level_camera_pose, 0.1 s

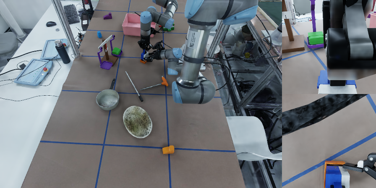R 33 913 1104, 0 100 0, 83 0 -55, 13. L 50 955 1092, -71 52 47, 56 0 83, 67. Camera 1015, 0 81 59, 100 0 0
R508728526500600500583500445013 L512739523429552547556500583067

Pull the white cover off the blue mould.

R508728526500600500583500445000 L512739523429552547556500583025
